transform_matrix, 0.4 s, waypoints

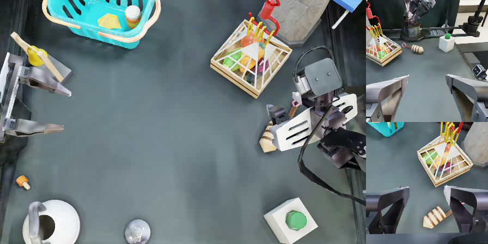R -21 -210 233, 65 30 -70, 41 -91 -1, 49. L -35 204 251, -12 -93 -34, -99 13 0, 57. Camera -242 -14 848, 29 0 -96, 0 -100 0
right matrix: 0.644 0.409 0.647 -0.021 0.277 -0.912 0.301 -0.210 0.713 -0.014 -0.701 0.233; gripper: 0.049
left matrix: -0.043 -0.992 -0.118 -0.035 -0.339 0.125 -0.932 0.204 0.940 0.000 -0.342 0.251; gripper: 0.057

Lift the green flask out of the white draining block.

right matrix: 0.739 0.626 0.249 -0.141 0.596 -0.779 0.193 -0.233 0.315 0.006 -0.949 0.189; gripper: 0.050
left matrix: -0.043 -0.992 -0.118 -0.035 -0.339 0.125 -0.932 0.204 0.940 -0.001 -0.342 0.251; gripper: 0.058
